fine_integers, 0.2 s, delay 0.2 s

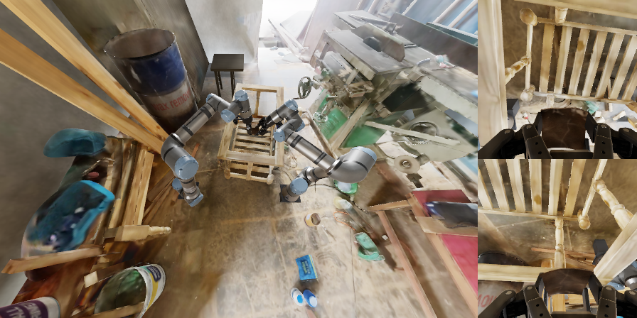R 357 -126 601, 0 62 -79, -100 0 1, 66. L 356 -80 603, 0 -24 -97, 100 0 0, 62. Camera -329 -19 1390, 49 2 -87, 3 -100 -1
35652,-12609,60107,-18369,18423,6420,6572,35632,-7992,60252,20916,20893,-2535,6159

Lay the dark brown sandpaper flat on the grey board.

35645,-12602,60083,-18369,18422,6420,5529,35631,-7991,60249,20916,20893,-2535,8036
